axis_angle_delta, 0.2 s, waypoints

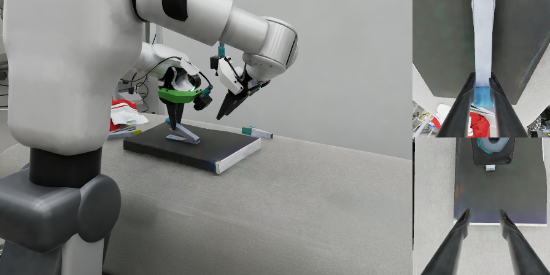R 296 -116 120, 11 61 -79, 99 -7 8, 32. L 320 27 63, 16 12 -98, -99 7 -15, 15. Camera -714 -664 424, 82 48 -30, 51 -86 0

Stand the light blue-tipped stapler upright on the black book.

right position: 0.0 0.0 0.0; rotation: 0.29 -0.54 0.79 0.1; gripper: 3.1
left position: -0.1 -0.1 -0.3; rotation: -0.40 0.63 0.67 0.4; gripper: 1.0
